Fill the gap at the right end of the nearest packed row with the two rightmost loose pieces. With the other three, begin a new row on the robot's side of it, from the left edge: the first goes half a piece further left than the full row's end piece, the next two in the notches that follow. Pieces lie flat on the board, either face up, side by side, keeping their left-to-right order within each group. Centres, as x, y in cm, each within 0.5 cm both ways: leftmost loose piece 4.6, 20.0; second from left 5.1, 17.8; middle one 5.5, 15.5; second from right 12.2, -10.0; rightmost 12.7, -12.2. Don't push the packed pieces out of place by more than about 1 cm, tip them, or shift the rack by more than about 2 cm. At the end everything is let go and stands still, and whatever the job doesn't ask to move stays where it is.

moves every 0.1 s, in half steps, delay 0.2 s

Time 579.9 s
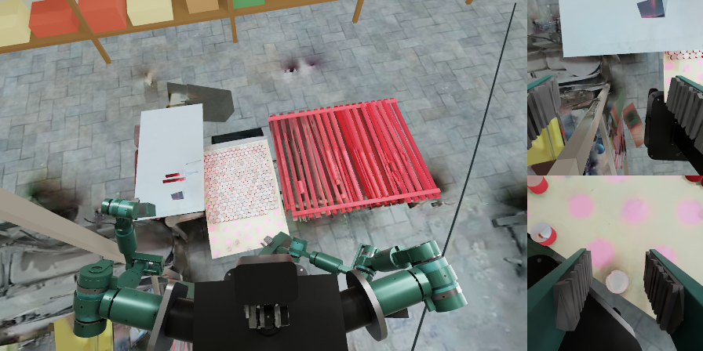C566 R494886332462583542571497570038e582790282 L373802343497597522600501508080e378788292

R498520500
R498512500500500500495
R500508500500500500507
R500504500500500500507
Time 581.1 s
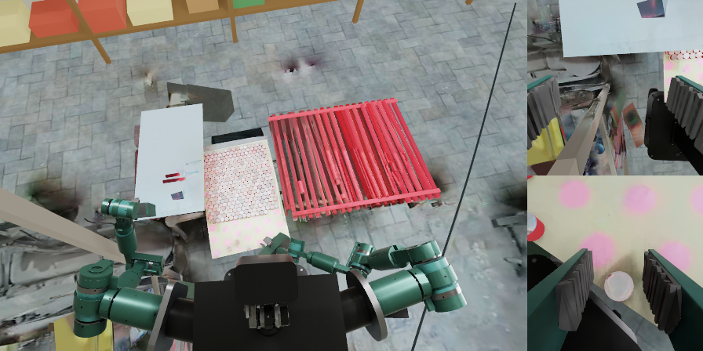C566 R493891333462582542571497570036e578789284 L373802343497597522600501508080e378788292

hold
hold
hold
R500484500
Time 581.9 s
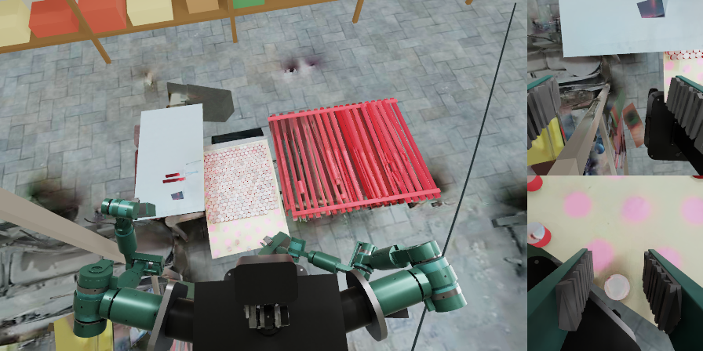C566 R493886333462582542571497570036e581790284 L373802343497597522600501508080e378788292

R502470498
R500494500
R498514500
R500520500
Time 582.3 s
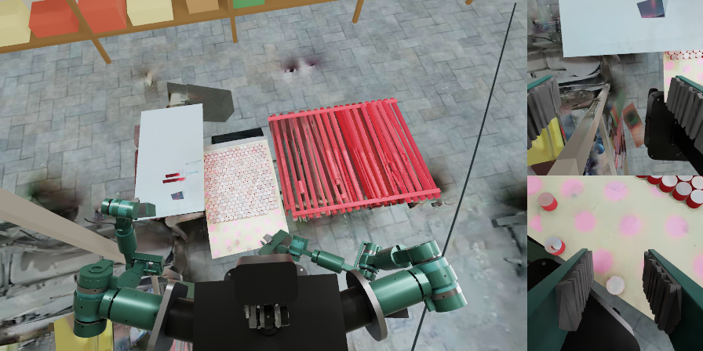C566 R494879333462582542571497570036e585791284 L373802343497597522600501508080e378788292

R500522500
R498514500
hold
hold
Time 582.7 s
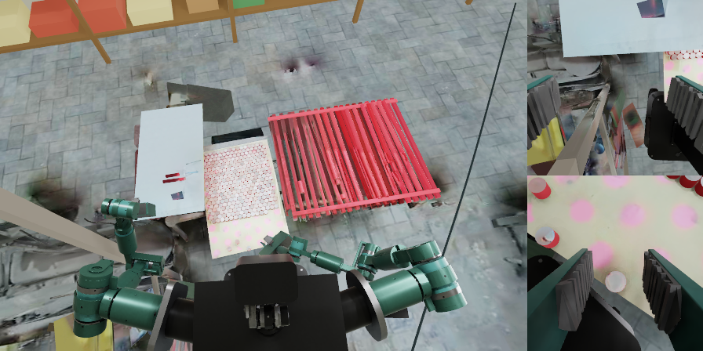C566 R494883332463583542571497570036e584791284 L373802343497597522600501508080e378788292

hold
hold
R500508500
R500516500
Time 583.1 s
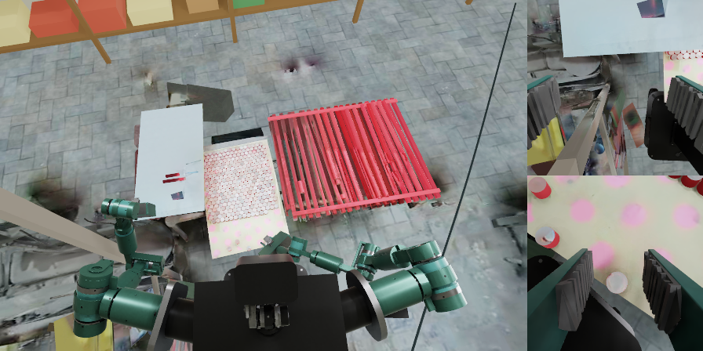C566 R494883332463583542571497570036e583790284 L373802343497597522600501508080e378788292

R500522500
R500528500
R500526500
R500520500
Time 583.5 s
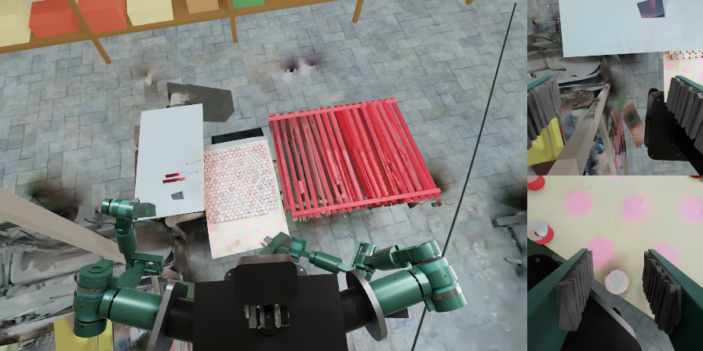C566 R494887332463583542571497570036e582790284 L373802343497597522600501508080e378788292

R500514500500500500507
R498508500
hold
hold
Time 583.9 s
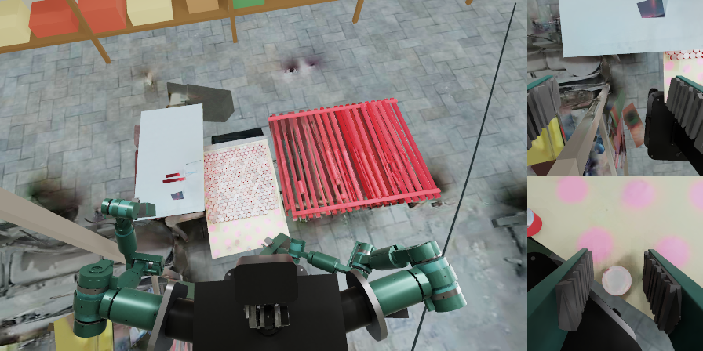C566 R494891332463583542571497570036e579789284 L373802343497597522600501508080e378788292

hold
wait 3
R500500500500500500509
hold
hold
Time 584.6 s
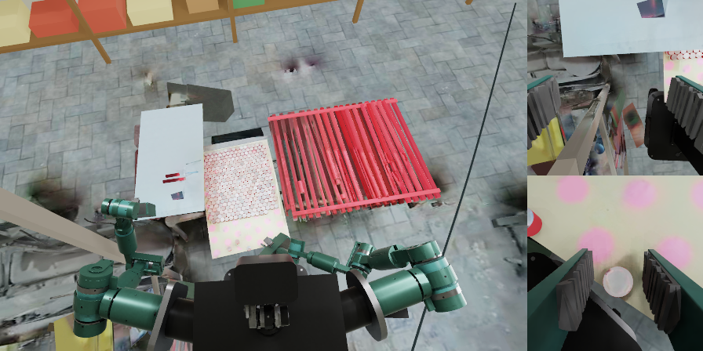C566 R494892332463583542571497570036e578789284 L373802343497597522600501508080e378788292

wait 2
R500486500
R500470500
R502456498
R504448498
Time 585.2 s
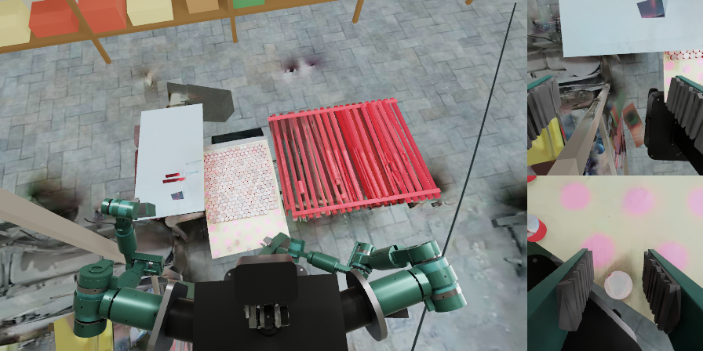C566 R493889333462582542571497570036e580789284 L373802343497597522600501508080e378788292

R502458498
R502472498
R500496498
R500514500
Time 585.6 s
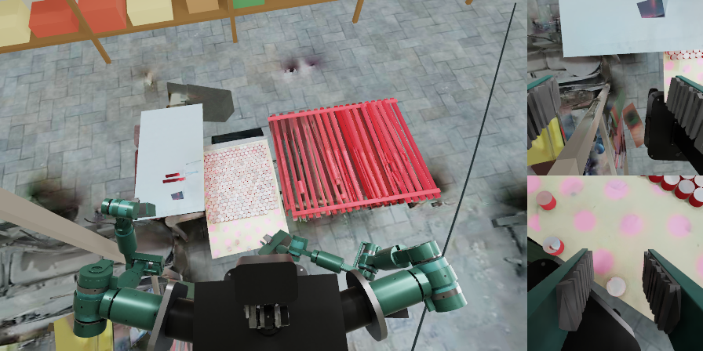C566 R493879333462582542571497570036e585791284 L373802343497597522600501508080e378788292

R500522500
R500524500
R500512500
hold
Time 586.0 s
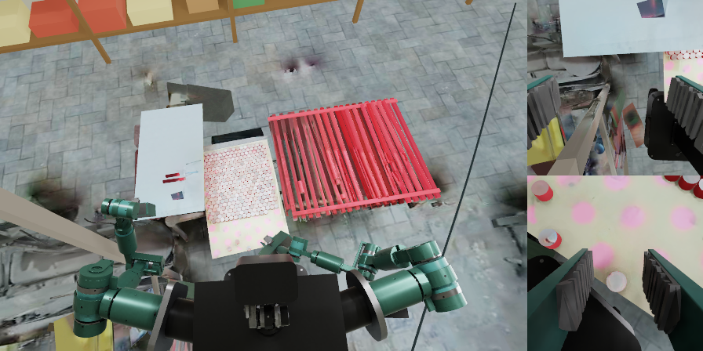C566 R494883332463583542571497570036e584791284 L373802343497597522600501508080e378788292

hold
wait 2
R500508500
R498516500
R498522500
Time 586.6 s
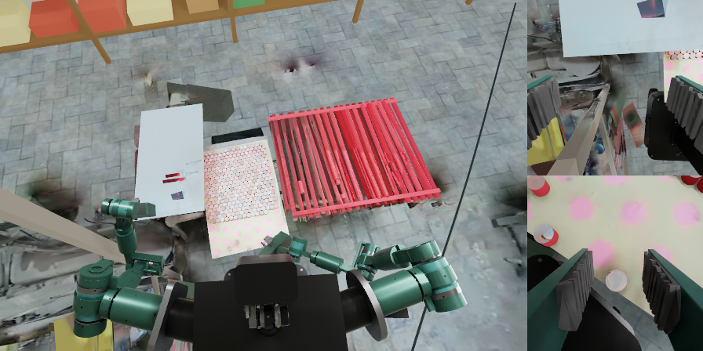C566 R494884332463583542571497570036e583790284 L373802343497597522600501508080e378788292

R498526502
R498524502
R498520500
R500512500500498500507
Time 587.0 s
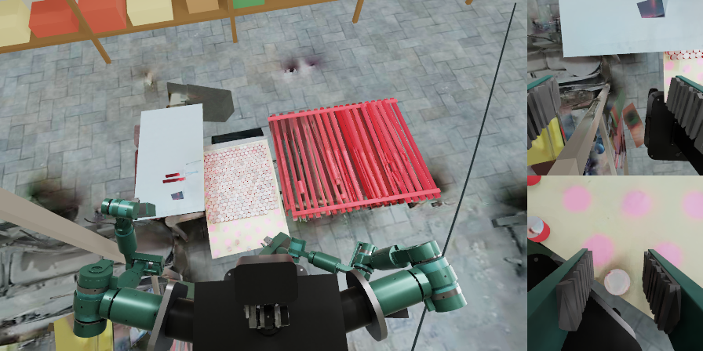C566 R494889332463583542571497570036e580790284 L373802343497597522600501508080e378788292

R500506500
R500504500
hold
hold
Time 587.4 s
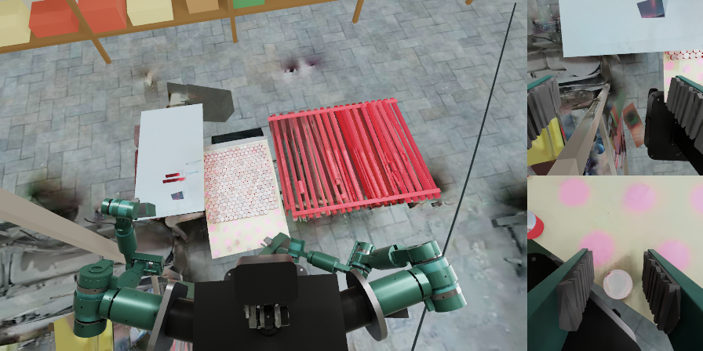C566 R494891333462583542571497571035e579789285 L373802343497597522600501508080e378788292

hold
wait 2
R500500502500500500514
hold
R500500500500500500494
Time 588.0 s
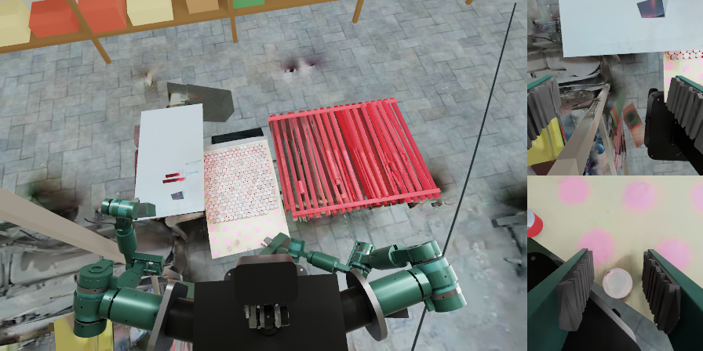C566 R494891333462583542571497571038e578789285 L373802343497597522600501508080e378788292

R498500500500500500493
R500500500500500500493
R500500500500500500495
hold
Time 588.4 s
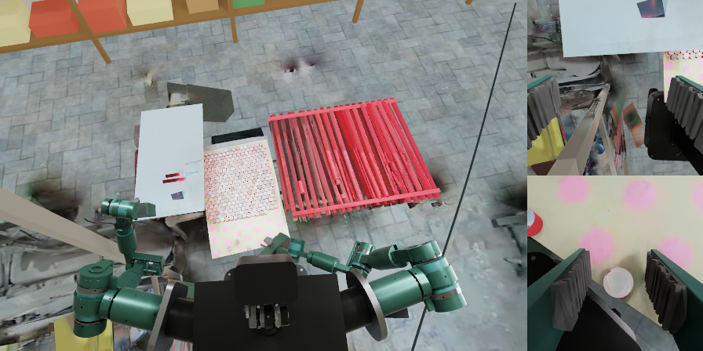C566 R494892332462583542571497571039e578789285 L373802343497597522600501508080e378788292

hold
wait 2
R500484500
R500470500
R500458498
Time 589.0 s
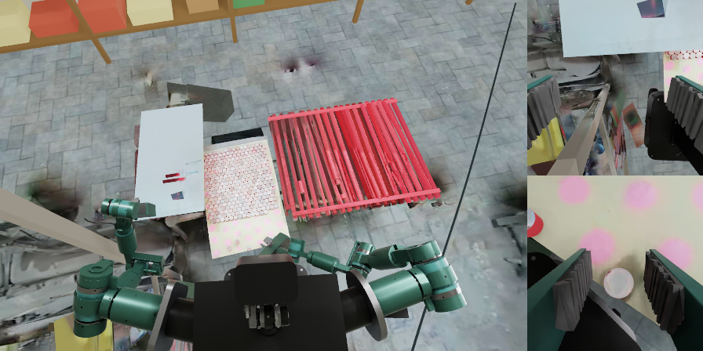C566 R494891333462583542571497571038e579789285 L373802343497597522600501508080e378788292

R500448498
R502458500
R502470500
R502494498
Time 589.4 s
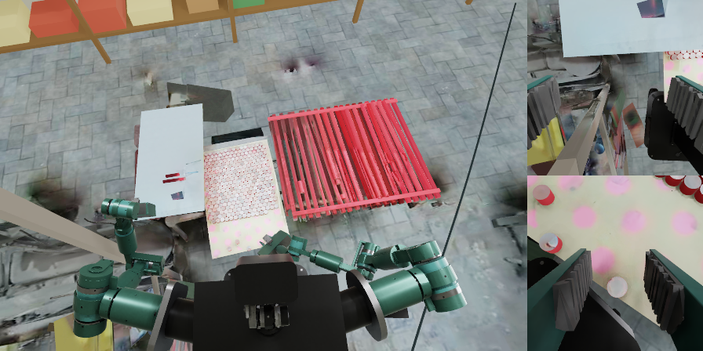C566 R493881333462582542571497571038e584790284 L373802343497597522600501508080e378788292

R502514500
R500522500
R498524500
R498512500
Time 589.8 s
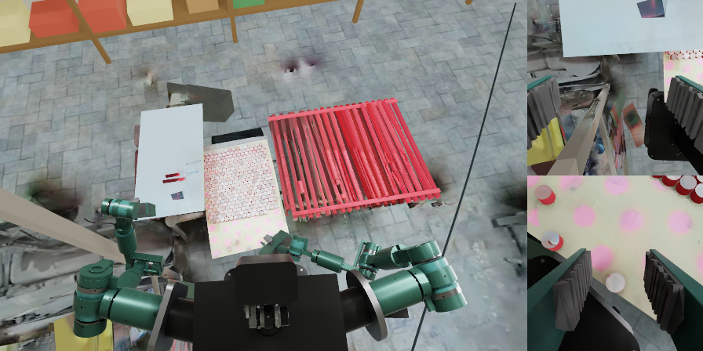C566 R494881332462583541571497571038e585791284 L373802343497597522600501508080e378788292

hold
hold
hold
hold
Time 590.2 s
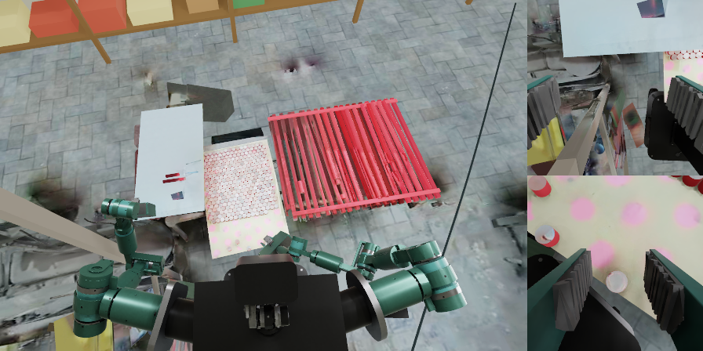C566 R494884332463583541571497571038e584790284 L373802343497597522600501508080e378788292

R500508500
R500516500
R500522500
R500526500
R500524500500500500494
R498520500500500500494
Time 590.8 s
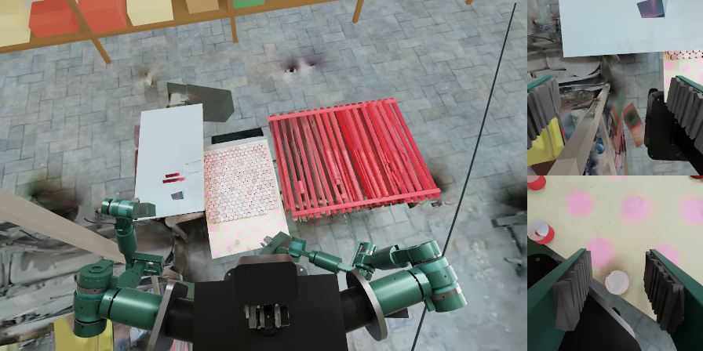C566 R494887332462583541571497571038e582790284 L373802343497597522600501508080e378788292

R498512500500500500494
R500506500500500500495
hold
hold
